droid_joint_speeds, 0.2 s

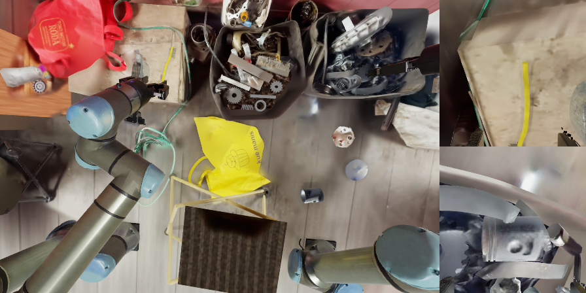R joints 72 -47 51 -86 -65 -40, 786 -463 202, 1 46 -89, -36 83 42, 87. L joints 60 -71 94 -140 -81 -17, 695 264 225, 46 -8 -89, 18 98 1, 60. Camera 560 18 864, -10 3 -99, 8 -100 -3

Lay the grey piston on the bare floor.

[0.02, 0.00, 0.03, 0.01, -0.04, -0.02, 0.07, 0.00, 0.00, 0.00, 0.00, 0.00, 0.00, 0.31]
